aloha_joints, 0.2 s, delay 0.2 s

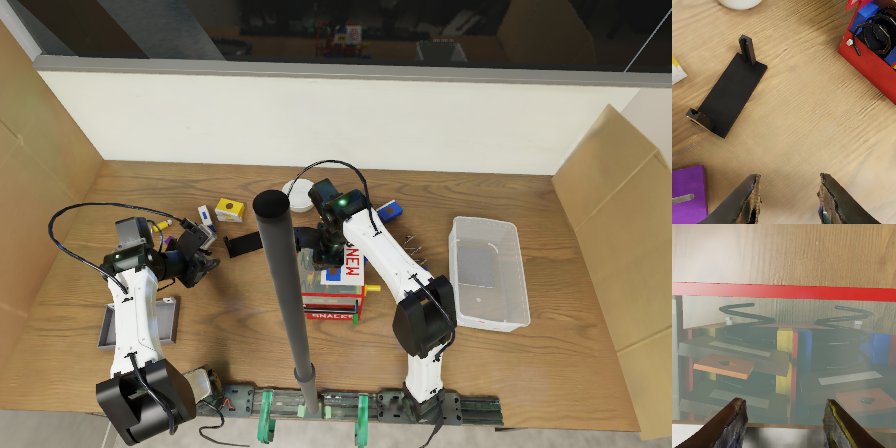R joints 34 108 105 -77 -15 -57, 301 4 193, -2 30 -95, 100 3 -1, 38. L joints 24 70 64 -61 40 57, 282 261 217, 52 -46 -72, -64 -77 3, 29. Camera -112 -36 1008, 54 0 -84, 3 -100 2
[0.420, 1.230, 1.112, -1.062, 0.703, 0.987, 0.32, 0.596, 1.877, 1.827, -1.344, -0.265, -0.995, 0.41]

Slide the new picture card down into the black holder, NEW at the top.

[0.420, 1.230, 1.112, -1.062, 0.703, 0.987, 0.32, 0.551, 1.847, 1.789, -1.345, -0.239, -1.031, 0.42]
